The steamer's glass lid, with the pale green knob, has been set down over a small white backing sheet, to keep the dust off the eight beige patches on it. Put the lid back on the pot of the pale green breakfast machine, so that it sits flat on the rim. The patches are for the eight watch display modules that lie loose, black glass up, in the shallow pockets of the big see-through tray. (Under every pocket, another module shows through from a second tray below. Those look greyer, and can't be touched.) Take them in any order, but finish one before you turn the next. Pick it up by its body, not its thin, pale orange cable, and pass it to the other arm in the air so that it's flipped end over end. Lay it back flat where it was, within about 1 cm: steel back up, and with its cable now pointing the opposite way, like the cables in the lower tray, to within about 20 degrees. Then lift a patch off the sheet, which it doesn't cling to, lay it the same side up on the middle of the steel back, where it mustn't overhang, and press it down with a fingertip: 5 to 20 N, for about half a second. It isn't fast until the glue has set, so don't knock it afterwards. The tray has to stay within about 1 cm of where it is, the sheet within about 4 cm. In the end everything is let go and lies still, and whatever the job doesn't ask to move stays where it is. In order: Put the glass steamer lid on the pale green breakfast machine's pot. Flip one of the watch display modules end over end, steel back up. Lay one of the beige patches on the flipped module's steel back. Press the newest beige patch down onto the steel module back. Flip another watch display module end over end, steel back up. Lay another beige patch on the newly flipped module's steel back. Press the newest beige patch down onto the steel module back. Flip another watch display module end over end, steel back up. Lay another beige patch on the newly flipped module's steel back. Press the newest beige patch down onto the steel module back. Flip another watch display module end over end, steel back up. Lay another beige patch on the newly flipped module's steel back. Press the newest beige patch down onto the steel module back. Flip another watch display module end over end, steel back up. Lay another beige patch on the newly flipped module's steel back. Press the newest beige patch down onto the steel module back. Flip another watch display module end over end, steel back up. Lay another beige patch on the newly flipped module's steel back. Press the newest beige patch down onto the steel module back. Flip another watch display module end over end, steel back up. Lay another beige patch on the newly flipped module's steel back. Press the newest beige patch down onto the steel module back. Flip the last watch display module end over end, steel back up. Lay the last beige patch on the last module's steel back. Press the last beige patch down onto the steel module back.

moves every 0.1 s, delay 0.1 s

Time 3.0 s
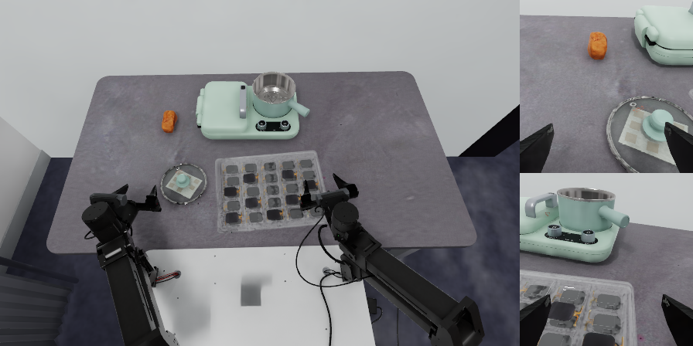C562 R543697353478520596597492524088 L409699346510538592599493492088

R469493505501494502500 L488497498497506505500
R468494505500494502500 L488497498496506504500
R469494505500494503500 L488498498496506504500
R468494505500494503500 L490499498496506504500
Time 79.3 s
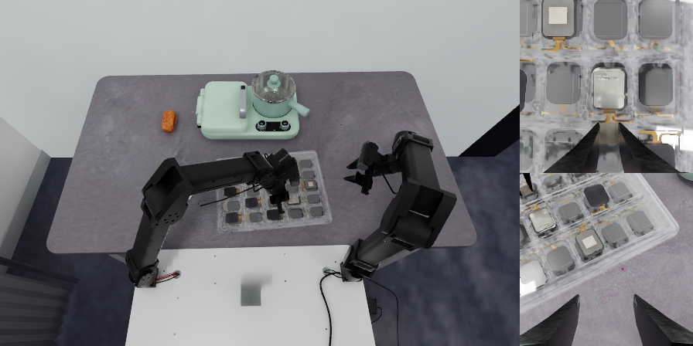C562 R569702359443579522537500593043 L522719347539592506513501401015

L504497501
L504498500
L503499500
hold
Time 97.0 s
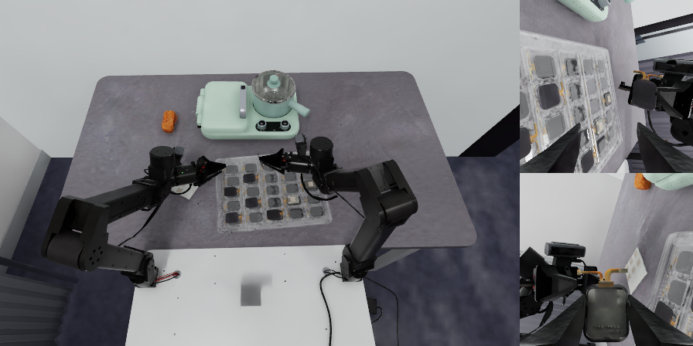C562 R501695366403518516522591534033 L470698360585538536545412488044

R515513498513485488500 L478518499505507520500
R515514497512485488500 L477518500505506521500
R515515497512485488500 L477517501505506521500
R516516496512485488500 L477518500505506521500
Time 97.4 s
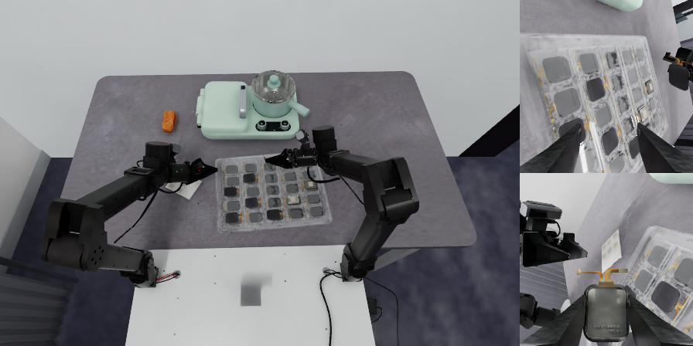C562 R506698368405530505528581551033 L463703360577555533562424480044

R516515496512485488500 L476517501505506520500
R516515497512486488500 L476517501505505520500
R516514498512486487500 L476516502505505520500
R517514498512486488500 L476516502505505520500
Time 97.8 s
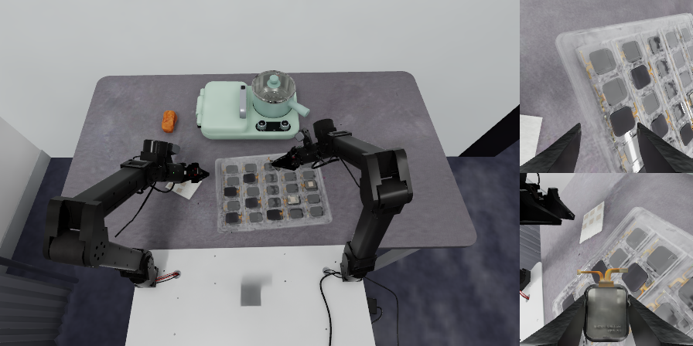C562 R512704368412547494529564571033 L453710361561573532579447471044

R517513498512486488500 L475516502505505520500
R517513498511486488500 L475515502504506520500
R516512499511486488500 L476515503504506520500
R516512499511486488500 L476515503505505520500
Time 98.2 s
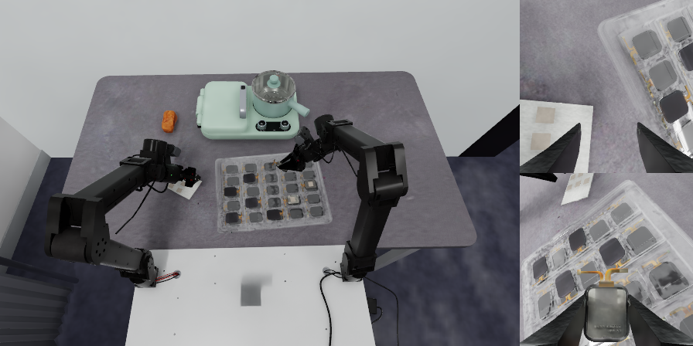C562 R518709369422561489523545586033 L444716362542584533588471462044

R517512499510487488500 L476515502505505520500
R517512500510487488500 L476515502505505520500
R517512500510487488500 L477515503505505520500
R516512500511487488500 L486509502503503512500
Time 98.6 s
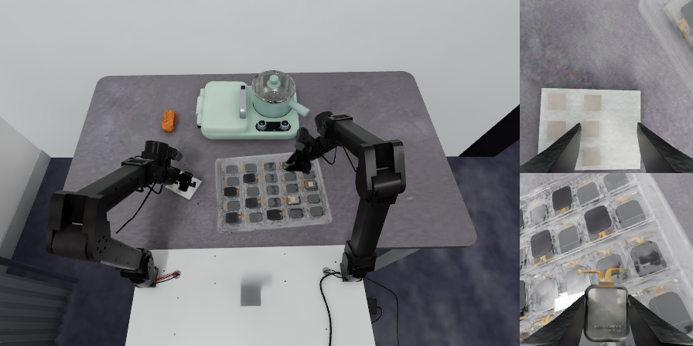C562 R524714371435575488513527596033 L435721363521591536590496456044

R516512500511487488500 L495503501501502505500
R514510500510488489500
R512508499508489491500
R509506498506491493500
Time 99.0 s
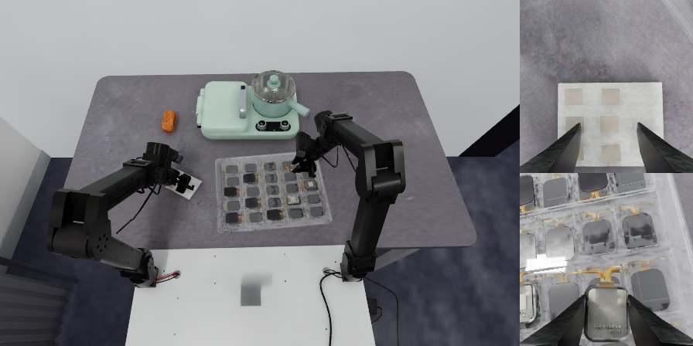C562 R530718372447584491502512599033 L433722363518591537589501454044

R505503497503495496500
R504502497502496497500
R504503497502496497500
R506504497503495496500
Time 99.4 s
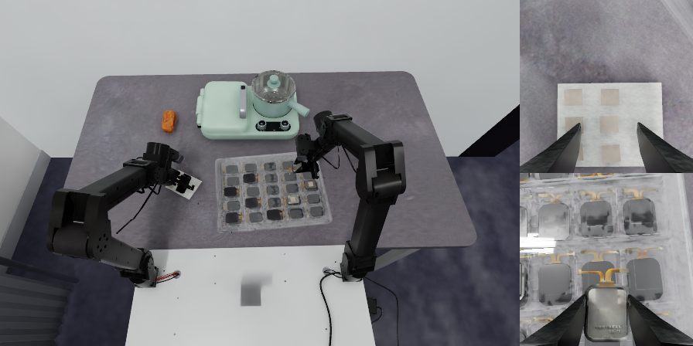C562 R533720373454589494494504600033 L433722363518591537589501454044

R506504497503495496500
R505503497503495496500
R502501497501497498500
R500500496
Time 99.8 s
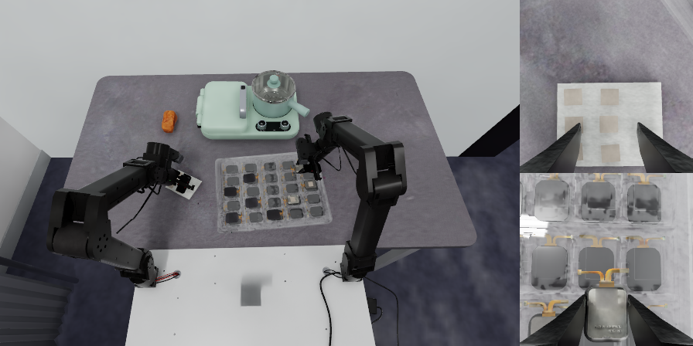C562 R535721374459591497487498599033 L433722363518591537589501454044

R499499495
R499499495
R499499495
R499499495497501501500
R499499496
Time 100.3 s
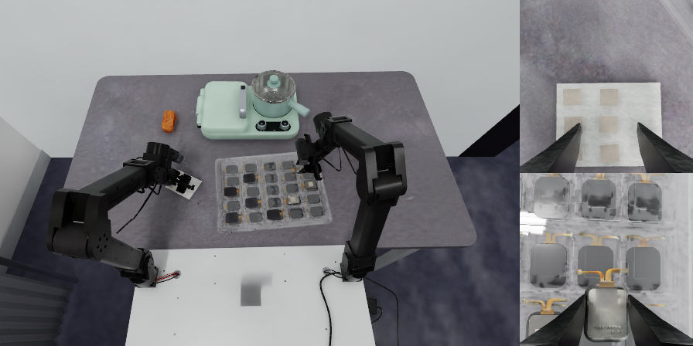C562 R535721374459591496487498599033 L434722363518591537589501454044

R498499497
R498499499
hold
hold
